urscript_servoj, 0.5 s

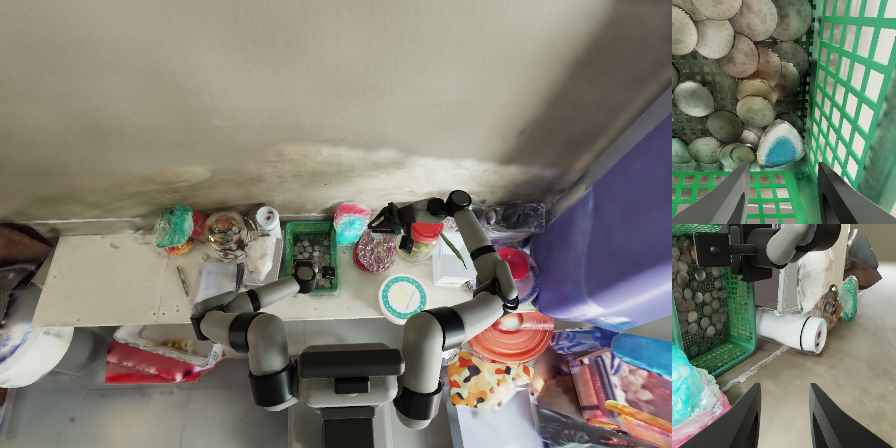R joints -41 51 -31 -87 -25 -80 -33, 428 -106 332, -7 85 -52, -1 52 85, 26. L joints -30 42 -67 -116 -43 65 -76, 359 127 56, -3 11 -99, -100 -2 3, 36. Camera -90 35 1350, 46 -3 -89, -4 -100 1
servoj([-0.7238, 0.8846, -0.5328, -1.5192, -0.4428, -1.3992, -0.5692]) # right
rq_move(182) # right
servoj([-0.5310, 0.7323, -1.1728, -2.0196, -0.7567, 1.1302, -1.3197]) # left
rq_move(153) # left

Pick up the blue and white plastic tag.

servoj([-0.4599, 0.7205, -1.1212, -1.9659, -0.7390, 1.0508, -1.2664]) # left
rq_move(149) # left
